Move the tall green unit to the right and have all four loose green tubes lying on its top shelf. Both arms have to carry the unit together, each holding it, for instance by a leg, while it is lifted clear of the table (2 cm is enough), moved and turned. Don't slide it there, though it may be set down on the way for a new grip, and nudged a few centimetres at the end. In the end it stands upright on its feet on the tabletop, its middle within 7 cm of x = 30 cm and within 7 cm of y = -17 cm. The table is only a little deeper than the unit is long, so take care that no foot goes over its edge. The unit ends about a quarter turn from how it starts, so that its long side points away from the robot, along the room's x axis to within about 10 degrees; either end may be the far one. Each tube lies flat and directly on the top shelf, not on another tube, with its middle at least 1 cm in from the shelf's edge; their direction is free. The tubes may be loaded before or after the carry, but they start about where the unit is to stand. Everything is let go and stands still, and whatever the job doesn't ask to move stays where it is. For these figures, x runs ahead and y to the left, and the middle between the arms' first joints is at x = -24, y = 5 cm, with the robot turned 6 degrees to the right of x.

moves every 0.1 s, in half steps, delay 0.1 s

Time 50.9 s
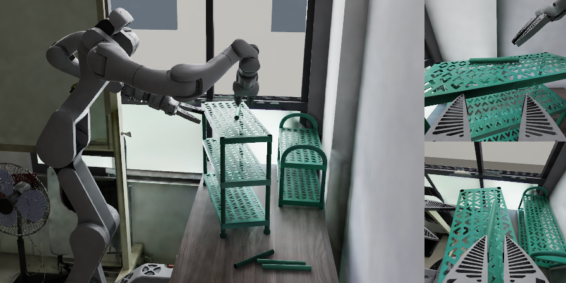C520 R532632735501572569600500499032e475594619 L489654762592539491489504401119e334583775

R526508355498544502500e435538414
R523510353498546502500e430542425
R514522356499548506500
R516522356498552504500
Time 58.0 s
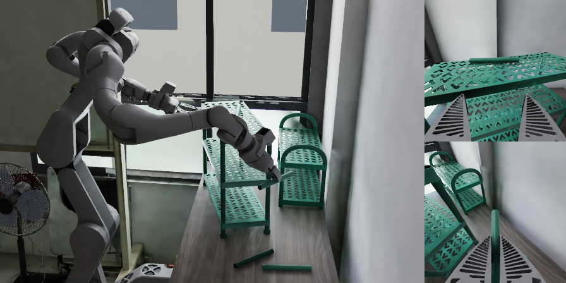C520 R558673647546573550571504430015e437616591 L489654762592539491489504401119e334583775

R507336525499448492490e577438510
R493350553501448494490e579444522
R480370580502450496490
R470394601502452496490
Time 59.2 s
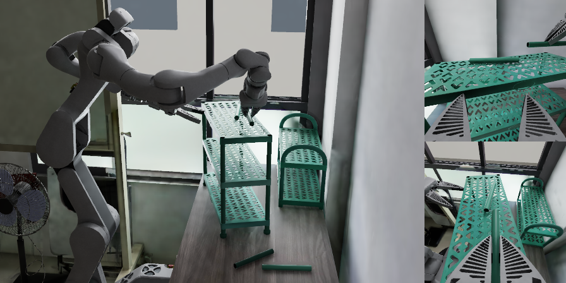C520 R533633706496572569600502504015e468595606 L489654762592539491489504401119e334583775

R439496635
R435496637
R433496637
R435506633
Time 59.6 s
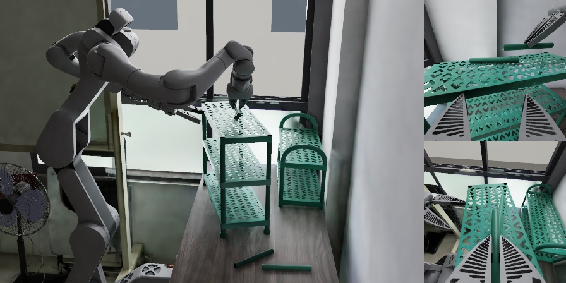C520 R523633733497573569600501503015e473598616 L489654762592539491489504401119e334583775

R437516629
R453534591
R467548556
R484548524
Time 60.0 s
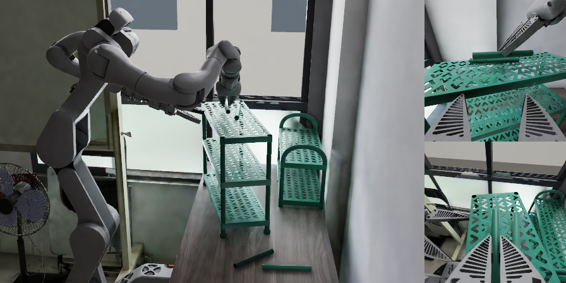C520 R513638754496572569600501504015e476603630 L489654762592539491489504401119e334583775

R493532511
R500516502
R502506500
hold
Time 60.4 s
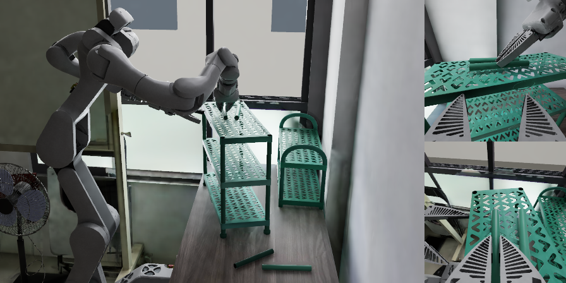C520 R511644756496572569600502505015e475606631 L489654762592539491489504401119e334583775

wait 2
R502500500500500498526
R502498500500500498526
R499482492500500500520
R500466482
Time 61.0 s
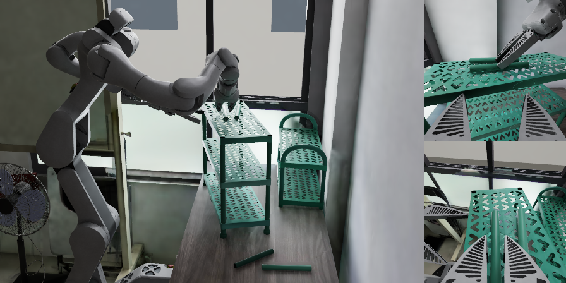C520 R512644756496572569600501504037e475606630 L489654762592539491489504401119e334583775

R505446449
R508436421
R517458388500500498505
R521482367500500498505
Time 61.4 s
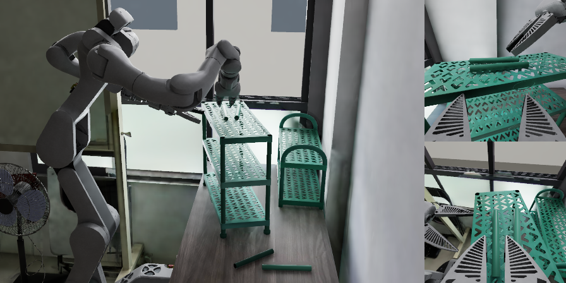C520 R512635744495572569600502505039e474601622 L489654762592539491489504401119e334583775

R526494359
R528496359
R526496359
R524498359
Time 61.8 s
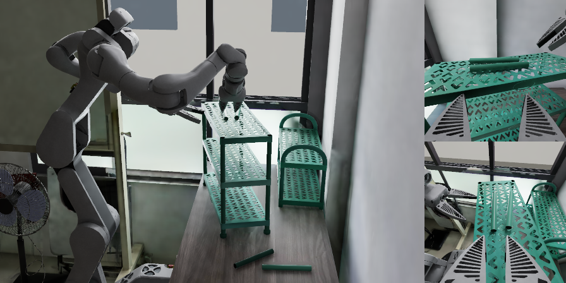C520 R516633717495572569600501506041e464598603 L489654762592539491489504401119e334583775

R526498359
R526500359
R526514361
R524528363
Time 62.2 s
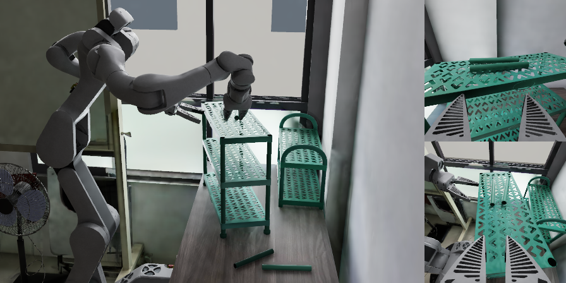C520 R520634689495572569600501506041e453596591 L489654762592539491489504401119e334583775

R520556377
R517582390
R510608417e475518492
R512614439
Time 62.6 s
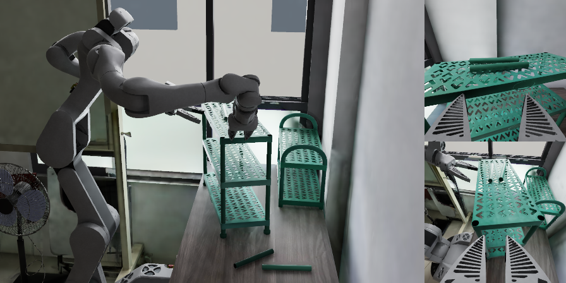C520 R523648665495572569600501506041e445598586 L489654762592539491489504401119e334583775

R506626463500510500500
R502636482500518502500
R496642482500530502500
R498640478500542502500
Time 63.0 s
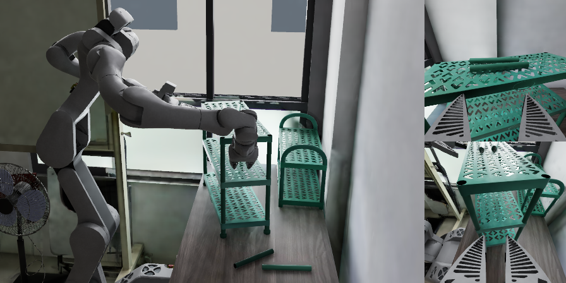C520 R526673658503572569600500495041e439605586 L489654762592539491489504401119e334583775

R491640475500550504500
R491640469500556504500
R488640459501558506500
R485640453501558506500
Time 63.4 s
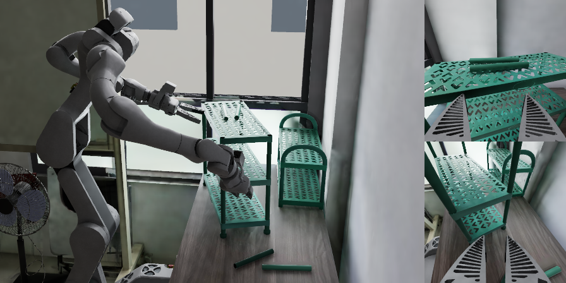C520 R529700652530572563591499458041e426611584 L489654762592539491489504401119e334583775

R489636449500556504500
R491630449500552504500e452560527
R495618448500544504500e465566536
R479622452503536506500
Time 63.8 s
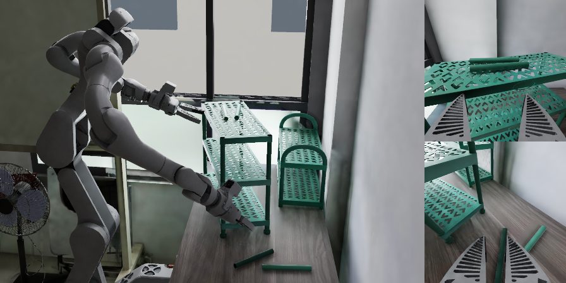C520 R531725640552572546568499426041e416619586 L489654762592539491489504401119e334583775

R492582465502522502500
R504548476502514500500
R505520489502508500500
R502506500
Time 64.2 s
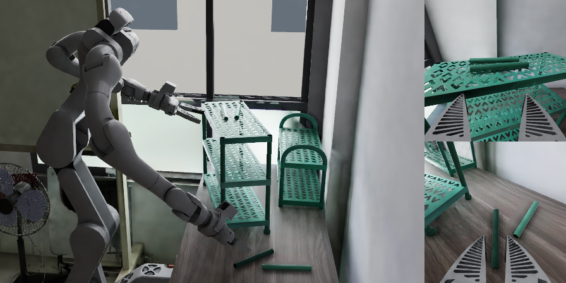C520 R530741632557573539556501417041e414627592 L489654762592539491489504401119e334583775

R504498502
R504496502
R504496500
R504498502
R504498502
R504498500
hold
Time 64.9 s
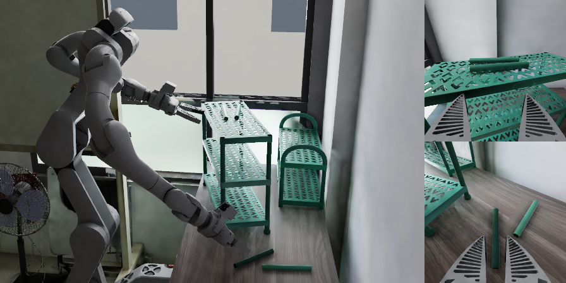C520 R530741632557573539555501417041e414628593 L489654762592539491489504401119e334583775

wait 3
R511510507
R520522514
R528532523
R533540529
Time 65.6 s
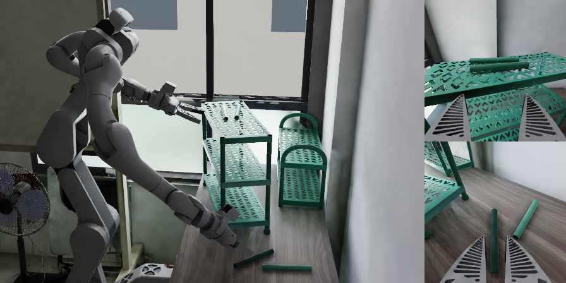C520 R533744633557572538554501416041e416631596 L489654762592539491489504401119e334583775

R529536527
R522528524
R518522518
R516522517
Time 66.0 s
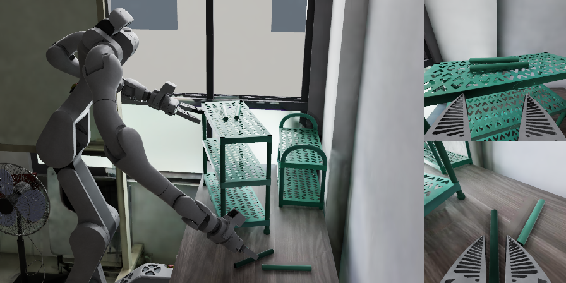C520 R538751637557572538554501416041e422636604 L489654762592539491489504401119e334583775

R514520515
R512516515
R505510512498496500460
R501504506498496500460
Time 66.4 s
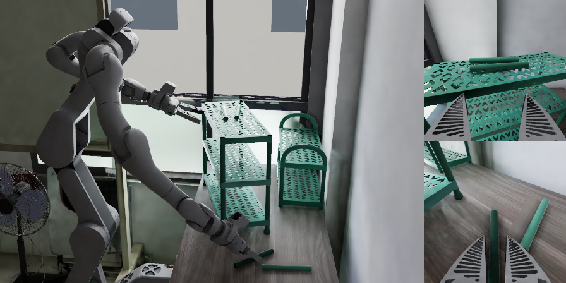C520 R541754639557572538555501416031e426639609 L489654762592539491489504401119e334583775

R498502502500498500481
R498502502500498500485
R498502502498500500485
R498502502498500500485
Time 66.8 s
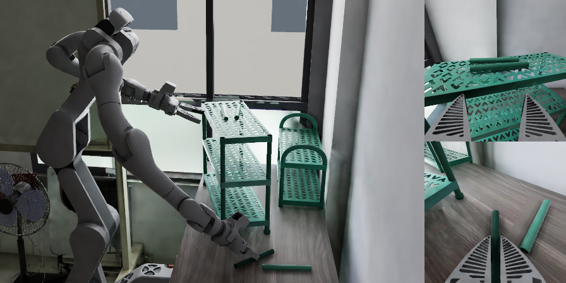C520 R542754640557572539555501417016e427639610 L489654762592539491489504401119e334583775

R494504501
R496504498
R498502498
hold
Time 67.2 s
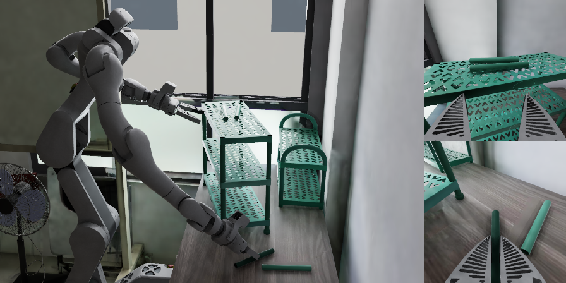C520 R542754640557572539555501417016e427639610 L489654762592539491489504401119e334583775

hold
hold
hold
R498480500
R498460500
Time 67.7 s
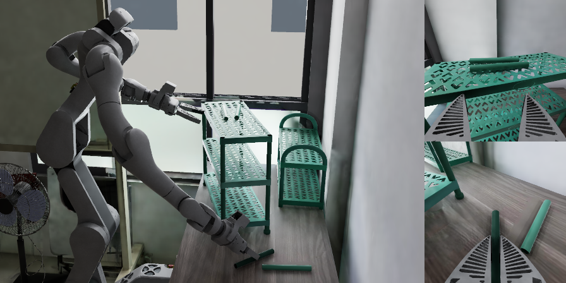C520 R541753640557573539555501417016e426638608 L489654762592539491489504401119e334583775

R500420498500496500490
R502388498502492500490
R506362495500486500490
R504352498500480498490
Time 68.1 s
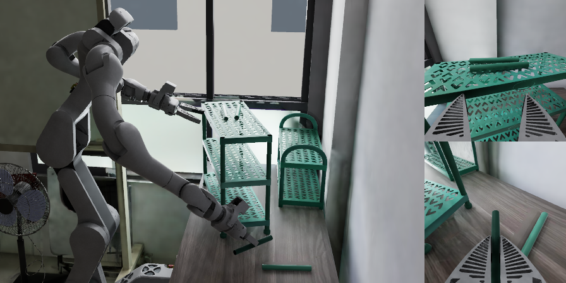C520 R540737642554573542560502420016e422629596 L489654762592539491489504401119e334583775

R506344499500476498490e491434447
R506346501500474498490e498442458
R495360507498472500490
R498356504498470500490
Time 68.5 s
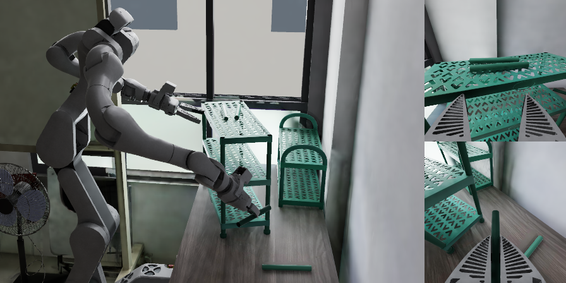C520 R539707644545573551574502432016e422616585 L489654762592539491489504401119e334583775

R508344503500468496490
R511342505500466496490
R509344507500466496490e542476502
R513342507500468496490e553482509
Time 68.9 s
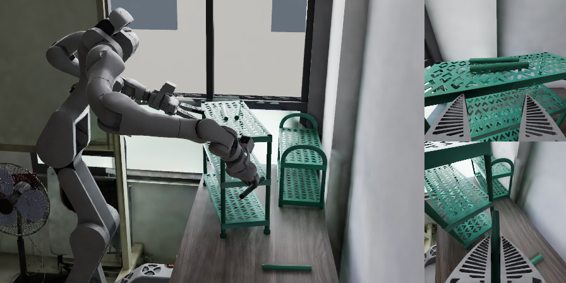C520 R537677646531573561588502453016e427606582 L489654762592539491489504401119e334583775

R496360522502468500490
R501352534502468498490
R496360561502468496490
R488374586502468496490
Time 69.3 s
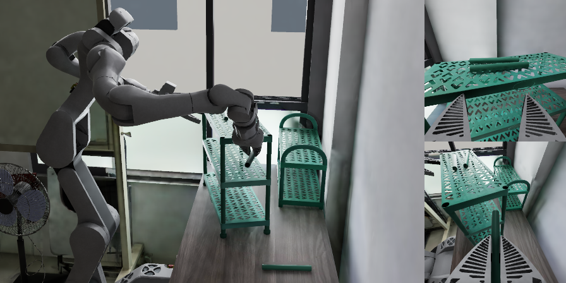C520 R535650651515573567597502475016e439602584 L489654762592539491489504401119e334583775

R475410613500470498490
R469432630500472496490
R462462639502474498490
R458482643502476500490
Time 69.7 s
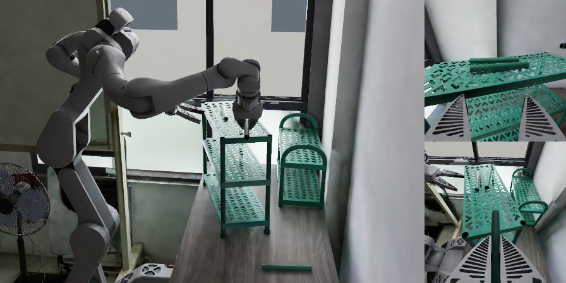C520 R529634673502573568600501495016e450598589 L489654762592539491489504401119e334583775

R459504637502484500490e539494530
R465516628500490498490e531496527
R478526581500494498490
R483540548
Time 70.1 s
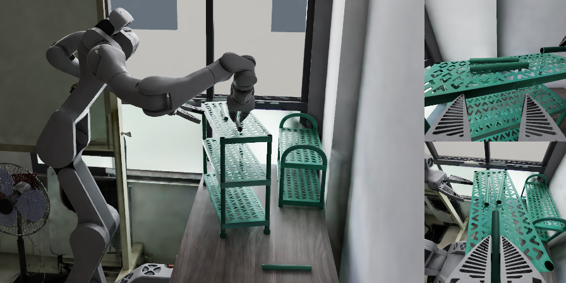C520 R522637698496573568600501504016e458598595 L489654762592539491489504401119e334583775

R490540521
R493530511
R497514506e495496492
R498504504e497490492
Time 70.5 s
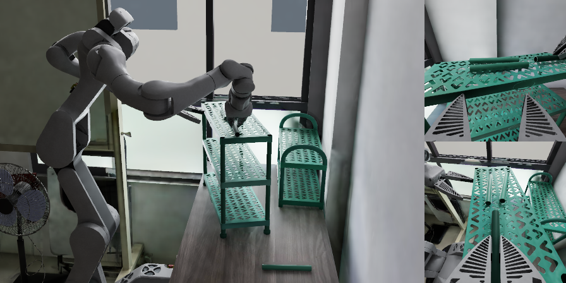C520 R521644702495573568600502505016e458601597 L489654762592539491489504401119e334583775

R504494500
R502494502
R502494502
R500496502
hold
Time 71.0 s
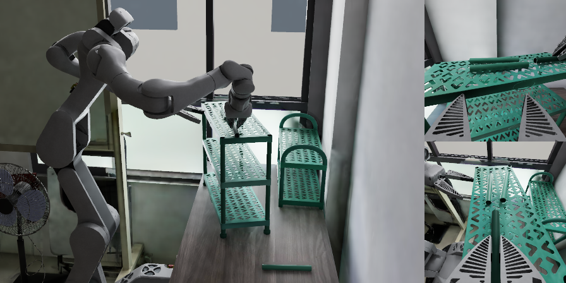C520 R521644702495573568600501506016e458600596 L489654762592539491489504401119e334583775

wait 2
R500498500500500500524
R500496500500500500524
R501480490500500500520
R502466478
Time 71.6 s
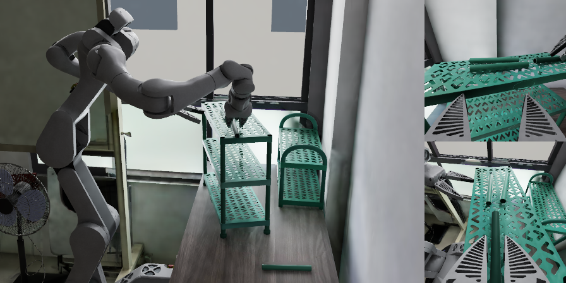C520 R520643702495573568600501506036e457599596 L489654762592539491489504401119e334583775

R517448444500504498500e487460471
R530438415500510498500e480452464
R551464384500522498500
R561496371500532498500
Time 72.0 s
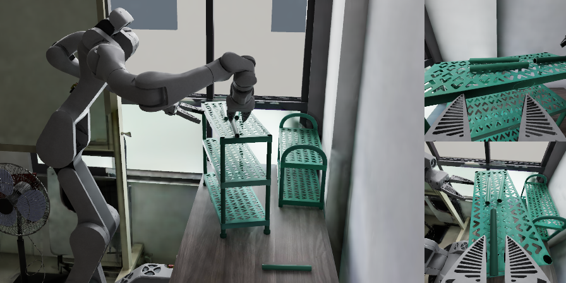C520 R524635690498573569600501501038e454594591 L489654762592539491489504401119e334583775

R560540371500542500500
R554568378500546500500
R538598394498550502500
R529614411500552502500
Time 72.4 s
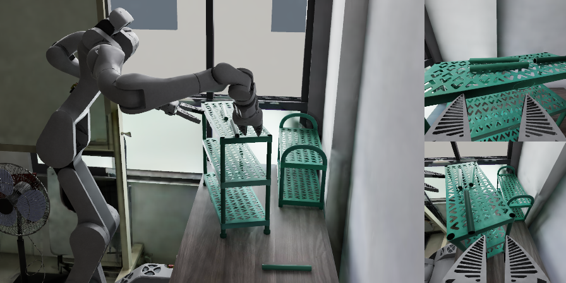C520 R537643666520572566596500471038e441594583 L489654762592539491489504401119e334583775

R517632426498556504500
R512640439498556504500
R505646445498556504500e438546498
R505648449500558502500e446558507
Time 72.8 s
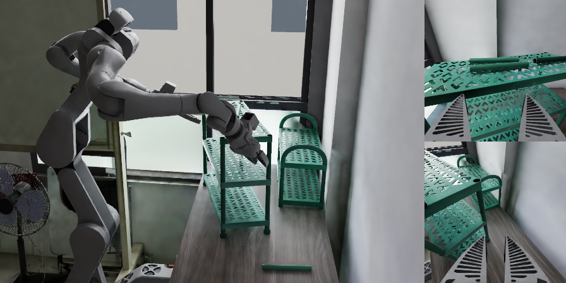C520 R545666651546572552576499435038e427599579 L489654762592539491489504401119e334583775

R488666459503556508500
R494654464503554506500
R506646461500552502500
R506646463502550502500
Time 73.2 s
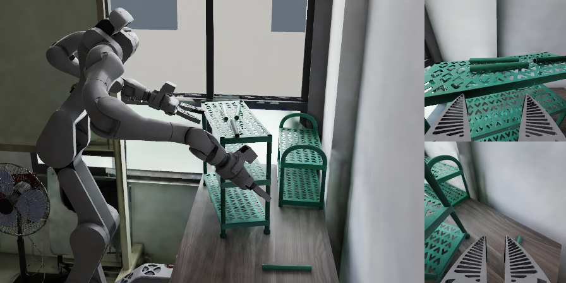C520 R549696639563572529542499409038e419612583 L489654762592539491489504401119e334583775

R507644465504548502500e491602567
R509644465502544502500e494606583
R503642472502536504500
R506626475504530502500
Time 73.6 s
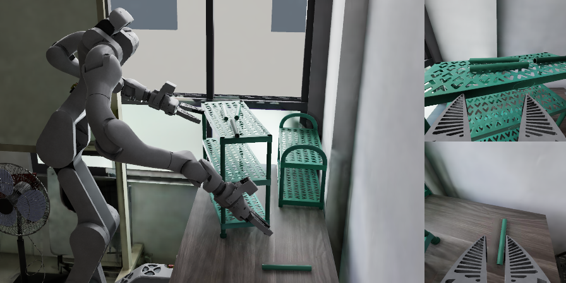C520 R552724629569572506509500400038e419630595 L489654762592539491489504401119e334583775

R508590481502520500500
R503564490500512502500
R504530498
R504506504
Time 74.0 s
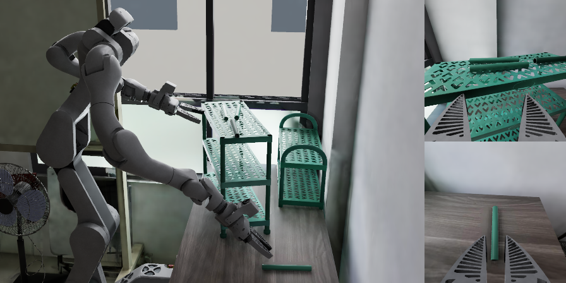C520 R553741624568573498495501400038e421639606 L489654762592539491489504401119e334583775

R504498504
hold
hold
hold
hold
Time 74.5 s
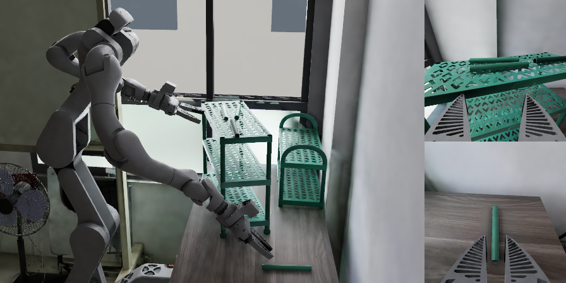C520 R553741624569573497495501400038e422639608 L489654762592539491489504401119e334583775

hold
R514514501
R528528499
R536532500
R540532502
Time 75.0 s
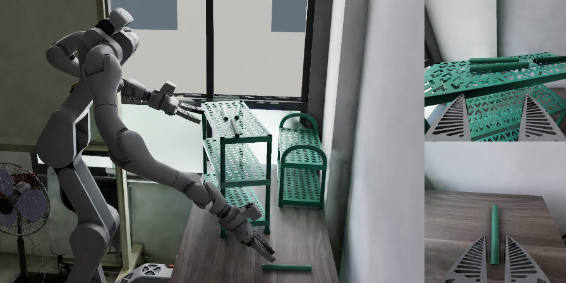C520 R557745624568573498496501400038e425641611 L489654762592539491489504401119e334583775

R532524503
R526516503
R522514502
R520514502
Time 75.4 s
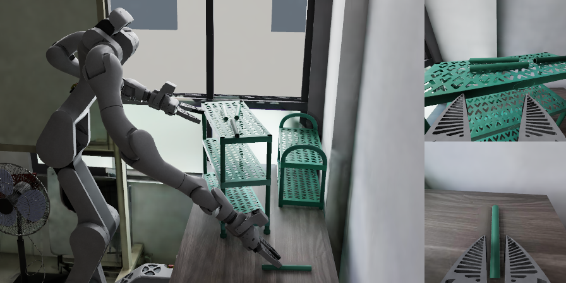C520 R562750624568573498496501400038e432642620 L489654762592539491489504401119e334583775

R518512502
R516512502
R516510500
R514510501
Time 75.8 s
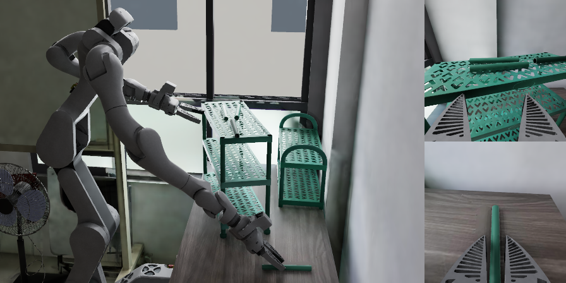C520 R565753624568573498496501400038e436642626 L489654762592539491489504401119e334583775

R510504501500500498462
R504500504500500498462
R500498502500500500483
R500500500500500500485
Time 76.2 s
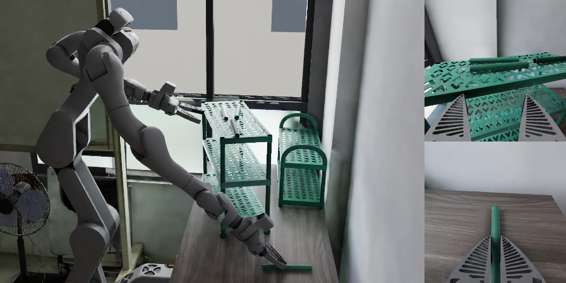C520 R567754624569572498496501400016e439642629 L489654762592539491489504401119e334583775

R498502500500500500485
R498502500500500500485
hold
hold
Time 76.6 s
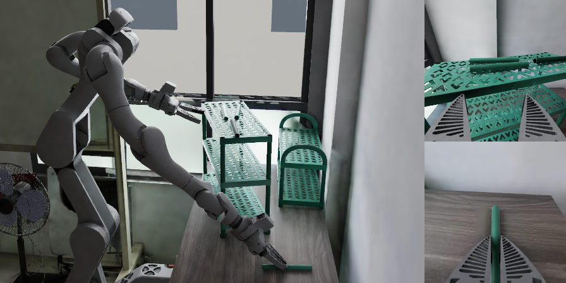C520 R567754624569572497496501400016e438642628 L489654762592539491489504401119e334583775

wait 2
R498482500
R498462500
R496428498500496502490
R496400498500490502490
R494376503500478500490
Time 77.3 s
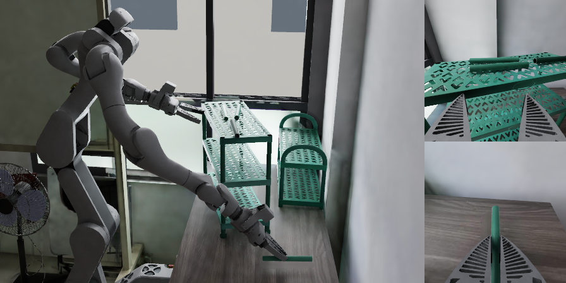C520 R567743626569572500499501400016e434640617 L489654762592539491489504401119e334583775

R491368507500470500490
R489362509498462500490e477440414
R493356511498458500490e487436427
R484368518498456500490
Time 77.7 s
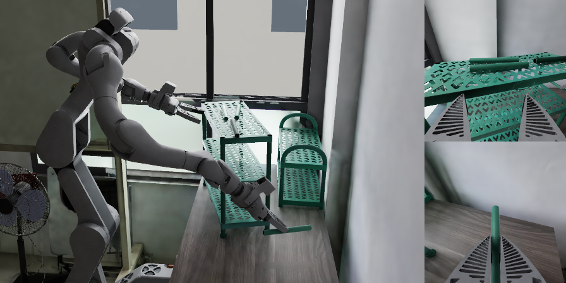C520 R565716631567572517523502403016e429629598 L489654762592539491489504401119e334583775

R489362515498454498490
R497354512498452498490
R499354512498450498490
R500354516498448498490
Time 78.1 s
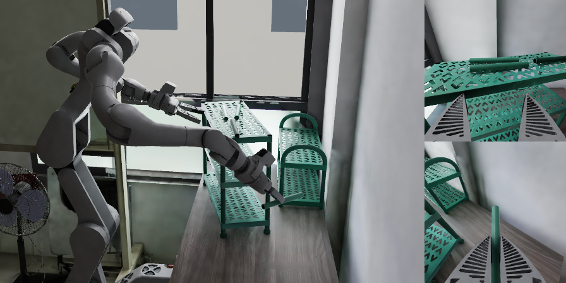C520 R561689638556572540556502417016e431615588 L489654762592539491489504401119e334583775

R501352514498448498490
R502350518500448496490e567458511
R505346528501448494490e579460524
R497358553502450496490
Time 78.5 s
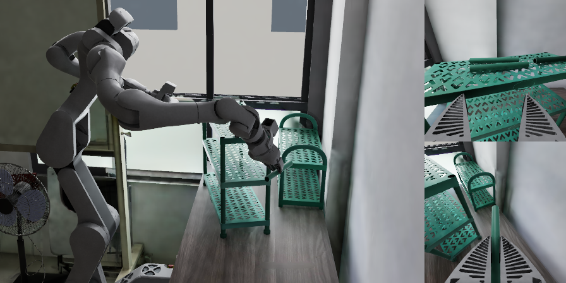C520 R557662642536573558584502446016e442605588 L489654762592539491489504401119e334583775

R493364569502450496490
R483384592502452496490
R477404609502454496490
R468432622500456496490
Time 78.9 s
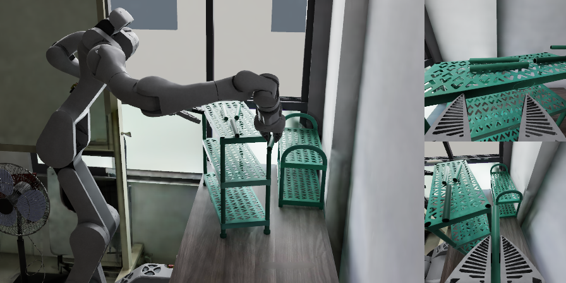C520 R551642658512573568598503479016e458596595 L489654762592539491489504401119e334583775

R476426621501460492490
R467452630501464494490
R467470632501470494490
R459500631502482498490
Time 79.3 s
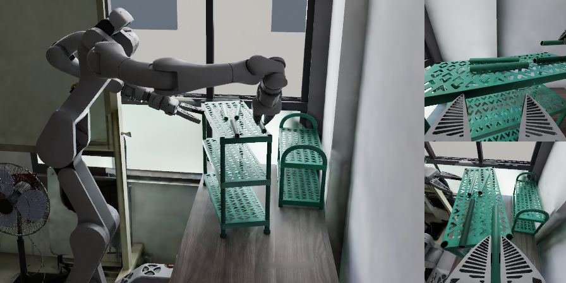C520 R543634682495573569600501507016e467585600 L489654762592539491489504401119e334583775

R458518625500492500490
R466536584
R479548548e500510502
R490542521e496504496
